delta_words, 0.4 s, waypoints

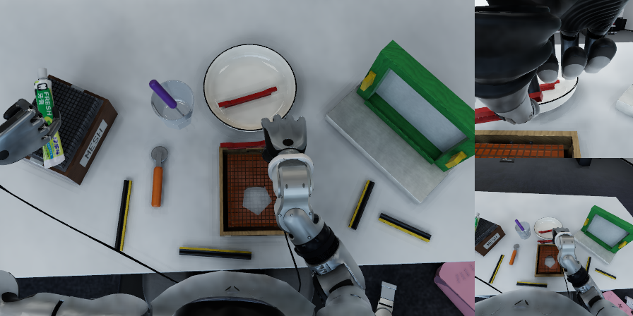R 54 870 255, -27 96 8, -1 8 -100, 7, tips 9 -82 132, 6 -102 132, 13 -74 87, 27 -78 83, 40 -81 75. L -334 778 278, -15 59 80, 98 -3 21, 54, tips -9 62 136, -10 131 133, 5 79 82, 19 82 79, 34 82 75. Camera 947, 0 97 25, 100 0 0

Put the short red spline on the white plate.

R right 9 up 2 away 67 ccw 9 tipleft 11 close 7t500500500 L right 0 tipaway 0 open 4t500500500i500500500
